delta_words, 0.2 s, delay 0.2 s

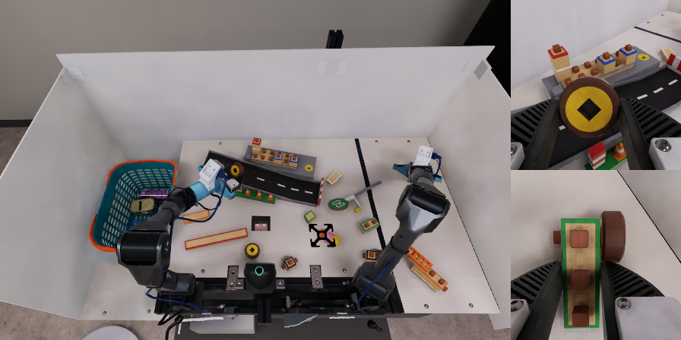R 618 975 635, 42 74 53, 87 -15 -47, 31. L -89 856 567, 65 34 68, 71 2 -70, 51. Camera 1006, -2 83 56, 100 2 0

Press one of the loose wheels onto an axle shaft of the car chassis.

R up 19 near 2 tipnear 1 cw 1 tipleft 1 close 31 L right 19 down 1 near 1 cw 3 tipright 1 close 40
